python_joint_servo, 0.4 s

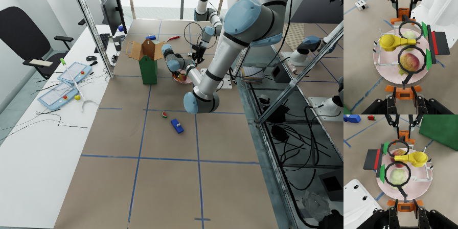R joints -1 -74 121 -77 71 47, 195 -85 94, 30 26 -92, 65 -76 -1, 39. L joints -33 -127 -94 -97 -129 68, 376 74 93, -24 -21 -95, -66 75 0, 39. Camera 388 1115 996, 1 -56 -83, -100 -3 1
right.servo_j([-0.025, -1.297, 2.118, -1.341, 1.232, 0.827])
right.gripper.move(0.039)
left.servo_j([-0.575, -2.225, -1.637, -1.694, -2.245, 1.188])
left.gripper.move(0.039)

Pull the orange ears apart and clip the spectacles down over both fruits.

right.servo_j([-0.025, -1.299, 2.100, -1.323, 1.235, 0.827])
right.gripper.move(0.000)
left.servo_j([-0.571, -2.225, -1.618, -1.712, -2.238, 1.186])
left.gripper.move(0.000)
